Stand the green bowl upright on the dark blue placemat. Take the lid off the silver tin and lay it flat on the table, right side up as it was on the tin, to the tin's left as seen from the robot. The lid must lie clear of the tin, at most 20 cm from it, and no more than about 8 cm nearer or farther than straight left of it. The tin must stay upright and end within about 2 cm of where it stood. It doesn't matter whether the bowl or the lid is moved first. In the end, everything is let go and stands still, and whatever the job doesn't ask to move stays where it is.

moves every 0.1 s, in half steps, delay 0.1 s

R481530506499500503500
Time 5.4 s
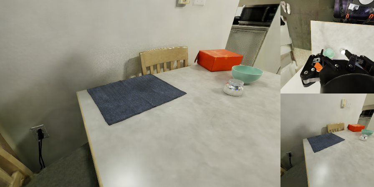C530 R667488385516598507417517447088e673411261

R460558513499502504500
R432600524498504507500
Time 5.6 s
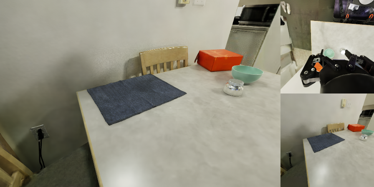C530 R666489385516599507417517447088e673411262

R410630528497506509500
R399648532495508510500
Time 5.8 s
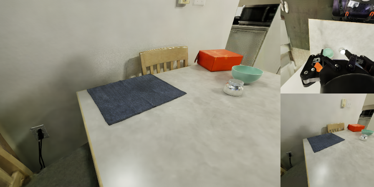C530 R662495387514599507416515447088e672411265

R398654534495508510500
R398652536497508509500
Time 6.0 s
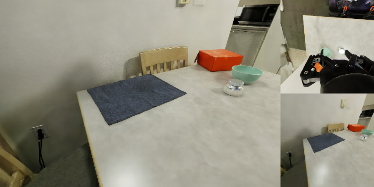C530 R654506389512599505416513448088e669411271

R398650536497508511500
R400648536497510511500
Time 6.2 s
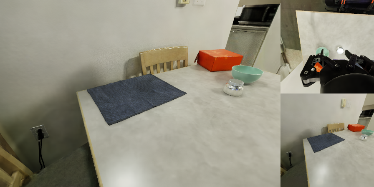C530 R647518391510599504415510448088e666412278

R400648536495510512500
R400646536495510510500
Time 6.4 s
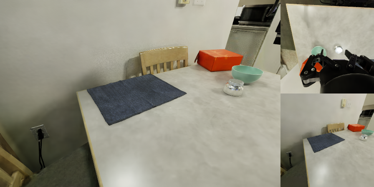C530 R639529393507600503414507449088e662413286

R401642539497510509500
R406628542497508509500
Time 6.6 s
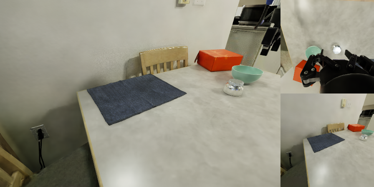C530 R632540395504600501413504451088e657416294

R415616542499508509500
R432592538498506507500
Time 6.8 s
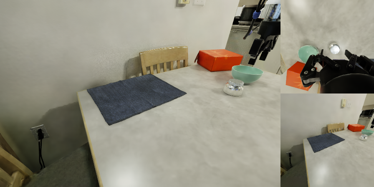C530 R626550397502600500413502452088e653419301

R446572534499506504500
R464542526501506502500
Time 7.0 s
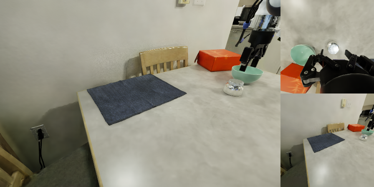C530 R621558398501600499412501452088e649423307

R477520520
R483504514
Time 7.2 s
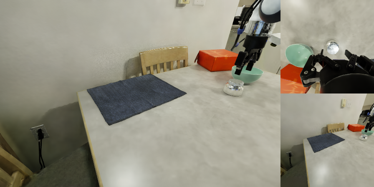C530 R619561400501600499412501452088e647425310

R488496510
R492496507
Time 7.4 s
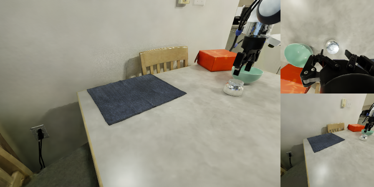C530 R618562401501600499412501453088e647426311

R491496505
R492498502
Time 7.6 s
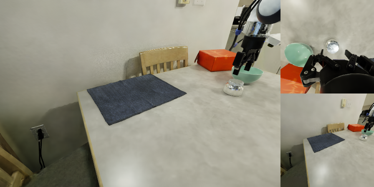C530 R618562401501600500412501453088e647426311

R494500502
hold
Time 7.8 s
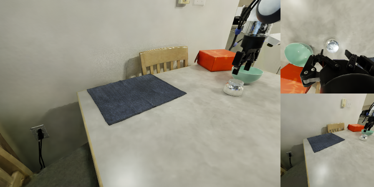C530 R618561401501600500411500454088e647426311

hold
hold
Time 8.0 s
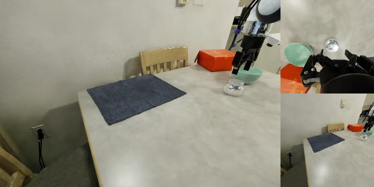C530 R617561401500600500411500454088e647426311

hold
R499524503
R497546505
R498562507
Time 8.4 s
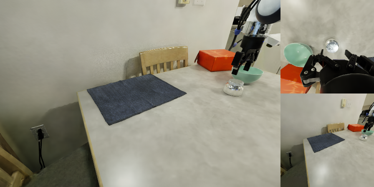C530 R617562401500600500411500454088e646427311

R498570507
R499560509
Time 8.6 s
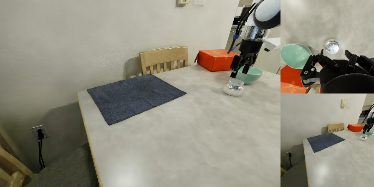C530 R617567401500600500411500455088e645428313

R499546509
R500528508
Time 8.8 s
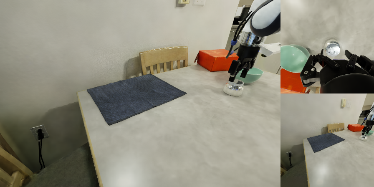C530 R617572401501600500411500455088e644431316

R500512508
R502504506
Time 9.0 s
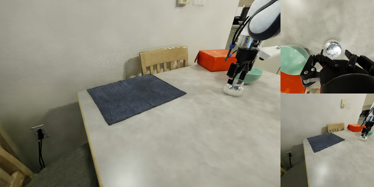C530 R617574402501600500411501455088e643432317

R501498504
R503498501
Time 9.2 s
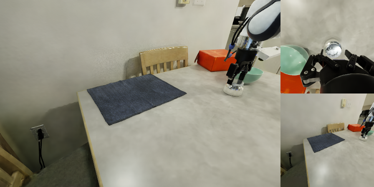C530 R616575402501600500411501455088e643433318

hold
R504500499499498503460
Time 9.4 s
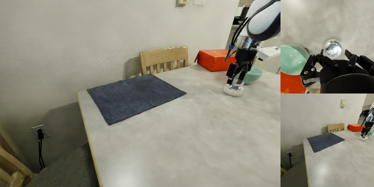C530 R616575402501600500411501455088e643433318

R503500497499498503460
R505500496500498500460
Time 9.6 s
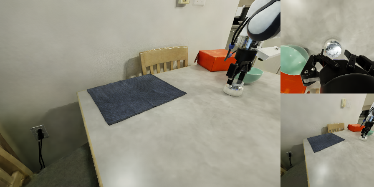C530 R616575402500600500411500455080e643433318

R506500494500496500460
R506502492500496500460
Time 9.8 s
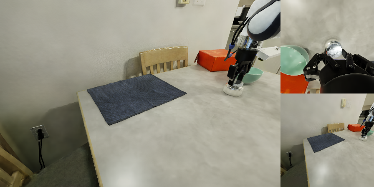C530 R617575402500600500410500455064e643433318

R505502490500496500460
R505498490500496500460
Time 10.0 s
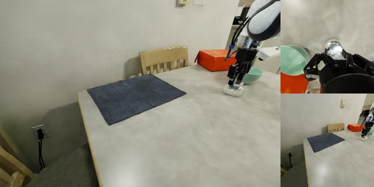C530 R617575402500600500411500455063e643433318

R507492487500496500460
R507482487
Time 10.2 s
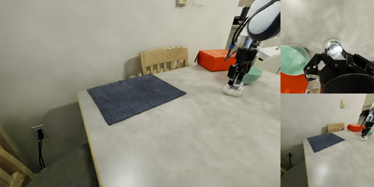C530 R617575402500600500411500455063e643433318

R507472487
R507454487
R507440487
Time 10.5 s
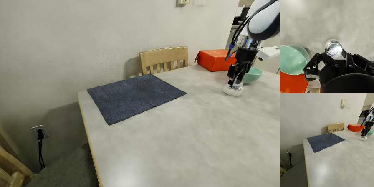C530 R616574403500600500411500455063e643432318

R509446482
R512460479
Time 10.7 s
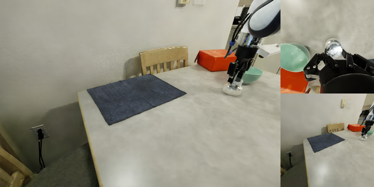C530 R616571404499600501411500455063e644431317

R514474477
R515486474495498497490
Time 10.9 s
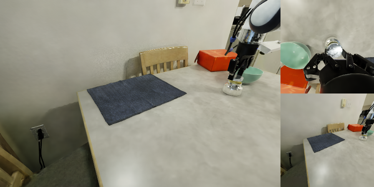C530 R615568404499600502411500455063e645430315

R515490474495496497490
R516490476495496497490
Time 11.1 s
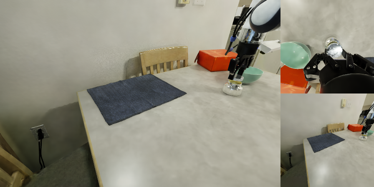C530 R616568404499600502411500455063e645430315

R513488481
R510488486
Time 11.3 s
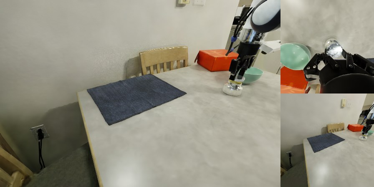C530 R616568402499600500411499455063e645429315

R506492494
R505496496
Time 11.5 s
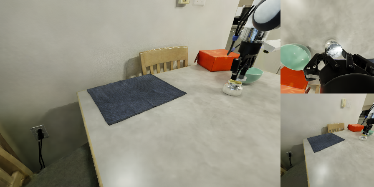C530 R617567401499600499411499454063e646428314

hold
R503504503
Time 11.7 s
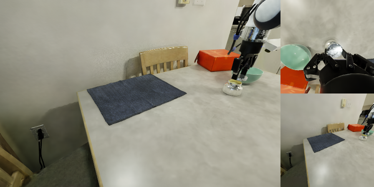C530 R617566401499600499411499454063e646428313

R501504504
R499504504
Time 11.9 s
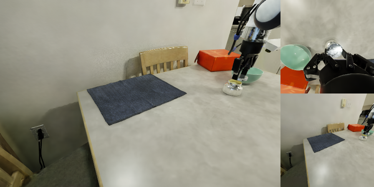C530 R617566400499600499411499454063e646428313

R499504504
R497504505
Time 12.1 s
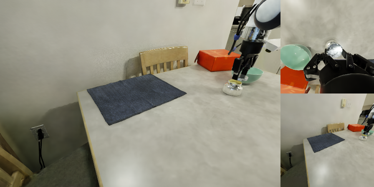C530 R618566400500600499411499453063e646428313

R497504505
R497504505
R497504505
R467504489
R438504476
R398508455
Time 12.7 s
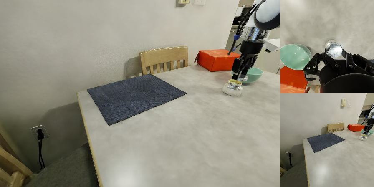C530 R616566400500600499412499453063e645428313

R368510439
R369532438
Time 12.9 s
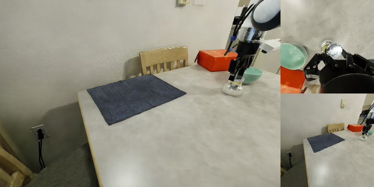C530 R609567397500600499412499452063e643428312

R384554444
R420576464502506499490
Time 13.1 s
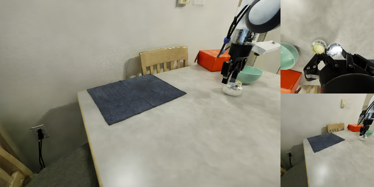C530 R599568391500600499412499452063e640428311

R446590481502506499490
R468590498503506501490
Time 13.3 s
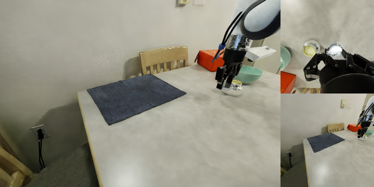C530 R593573387501600498412500452063e636430311

R478582509504506501490
R481564514505506503490
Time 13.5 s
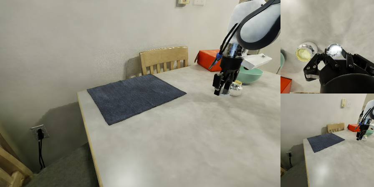C530 R592580386501600498412500452063e634434314

R481548514503506503490
R481530512503504503490
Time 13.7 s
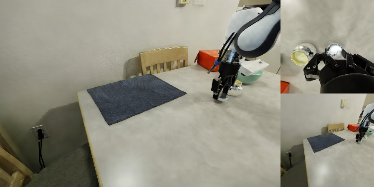C530 R592585386501600498412500452063e632436316

R480516510503504503490
R482508510503504503490
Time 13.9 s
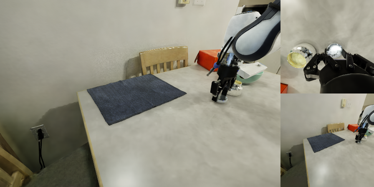C530 R592587386502600498412501452063e631438317

R483504507503506503490
R483504507503506503525
